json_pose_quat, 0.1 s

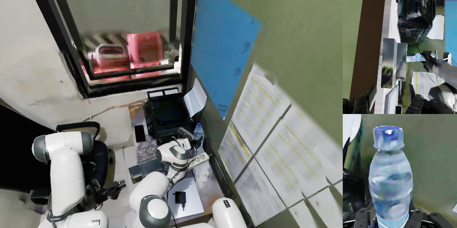R 567 -236 164, 60 -70 -38, -71 -69 15, 55. L 295 227 33, 54 -84 -7, 7 -4 100, 57. Camera -115 -54 1175, 66 0 -75, 2 -100 2
{"right": {"position": [0.567, -0.236, 0.164], "rotation": [0.271, 0.781, -0.285, 0.486], "gripper": 0.055}, "left": {"position": [0.295, 0.227, 0.033], "rotation": [0.657, 0.698, 0.219, 0.181], "gripper": 0.057}}

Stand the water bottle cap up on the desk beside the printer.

{"right": {"position": [0.574, -0.259, 0.142], "rotation": [0.271, 0.728, -0.381, 0.502], "gripper": 0.015}, "left": {"position": [0.294, 0.220, 0.016], "rotation": [0.674, 0.672, 0.216, 0.217]}}
